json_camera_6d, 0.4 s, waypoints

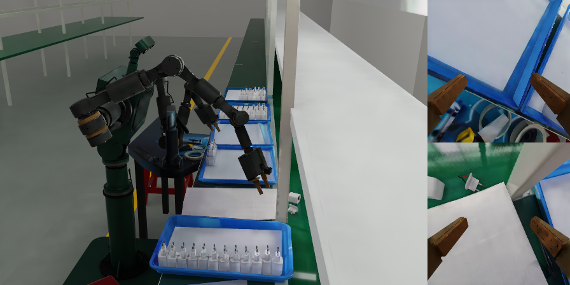R 190 172 1660, 38 93 3, -42 20 -88, 72. L 8 -71 2400, 50 82 27, 42 5 -91, 72. Camera 836, 0 -94 -34
{"right": {"position": [0.190, 0.172, 1.660], "rotation": [0.823, -0.323, -0.467, -0.423, 0.200, -0.884], "gripper": 0.072}, "left": {"position": [0.008, -0.071, 2.400], "rotation": [0.757, -0.570, 0.318, 0.417, 0.047, -0.908], "gripper": 0.072}}

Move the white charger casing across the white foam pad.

{"right": {"position": [0.306, 0.181, 1.780], "rotation": [0.656, -0.466, -0.594, -0.521, 0.290, -0.803], "gripper": 0.072}, "left": {"position": [0.008, -0.071, 2.400], "rotation": [0.757, -0.571, 0.317, 0.417, 0.049, -0.908], "gripper": 0.072}}
